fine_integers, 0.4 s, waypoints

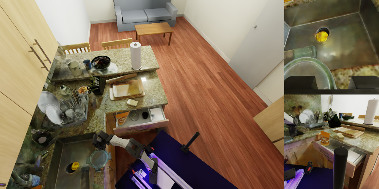R 497 -113 172, 70 28 -65, 19 -96 -21, 15. Camera 81 210 1426, 6 -62 -78, -100 -9 0
49667,-11301,17240,-26318,-1344,-11406,1519

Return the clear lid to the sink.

50202,-11260,18204,-26064,-1621,-11783,0
